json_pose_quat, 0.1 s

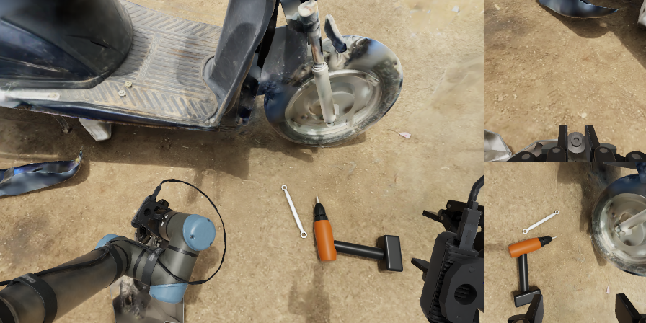R 378 -354 587, 49 1 -87, 86 -16 48, 69. L 493 223 155, 26 70 -66, 93 -37 -2, 18. Camera 304 -87 1008, 41 1 -91, 3 -100 0
{"right": {"position": [0.378, -0.354, 0.587], "rotation": [0.162, 0.736, 0.629, 0.193], "gripper": 0.069}, "left": {"position": [0.493, 0.223, 0.155], "rotation": [0.239, -0.758, -0.507, -0.333], "gripper": 0.018}}

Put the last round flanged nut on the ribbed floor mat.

{"right": {"rotation": [0.161, 0.736, 0.628, 0.194], "gripper": 0.068}, "left": {"position": [0.538, 0.224, 0.204], "rotation": [0.232, -0.781, -0.465, -0.346], "gripper": 0.000}}
